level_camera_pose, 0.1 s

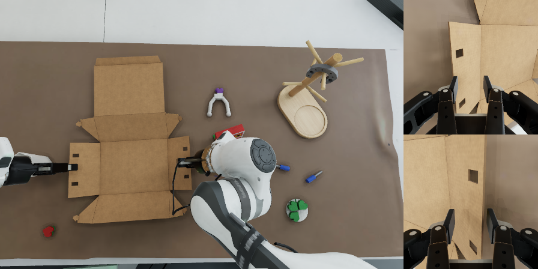R -36 705 11, -50 86 -3, 86 50 4, 42. L -409 681 -4, 50 86 4, 86 -51 4, 42. Camera 751, 2 99 15, 100 -2 0
R491676253450586497586550504042 L398670249550586504586449504042

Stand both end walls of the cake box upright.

R491676253450587497586550504040 L396677247550587503586450505040
